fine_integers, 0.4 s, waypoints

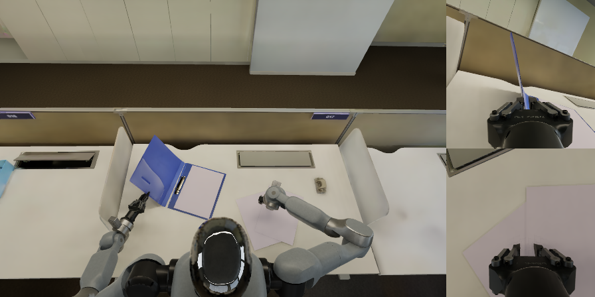R 438 -264 135, 26 0 -97, -38 -92 -10, 28. L 469 376 224, 91 -38 -13, -32 -88 35, 12. Camera -123 13 1502, 57 -3 -82, -2 -100 3
43775,-26376,13545,-30093,6077,-3923,2785,46920,37585,22355,20488,-408,16777,1160

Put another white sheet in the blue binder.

43694,-26487,12006,-30157,6224,-3950,0,46915,37588,22350,20505,-409,16770,1229
